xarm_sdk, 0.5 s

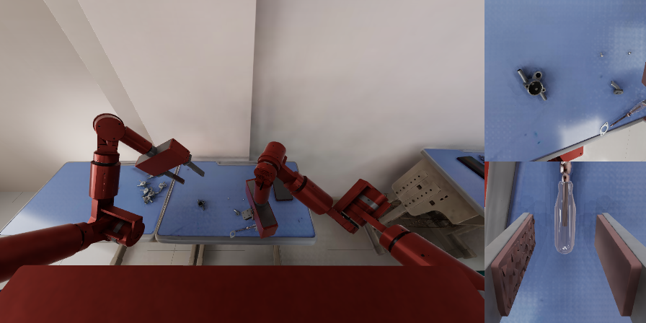R 349 -54 34, 0 0 -100, 96 27 0, 35. L 490 195 127, 8 -50 -86, 0 -87 50, 94. Base. Head 0 48. Camera 111 -2 637, 67 0 -74, 0 -100 0
right.set_servo_cartesian([349.4, -54.5, 33.8, 179.8, -0.1, 105.5])
right.set_gripper_position(313)
left.set_servo_cartesian([490.4, 194.7, 126.5, 150.1, -3.8, 2.3])
left.set_gripper_position(849)
base.move(0.0, 0.0, 0.0)
head.move(0.0, 47.9)

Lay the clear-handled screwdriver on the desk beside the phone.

right.set_servo_cartesian([349.9, -58.8, 15.7, 179.8, -0.3, 105.1])
right.set_gripper_position(247)
left.set_servo_cartesian([490.2, 194.5, 126.4, 150.1, -3.7, 2.2])
base.move(-0.1, 0.2, 0.0)
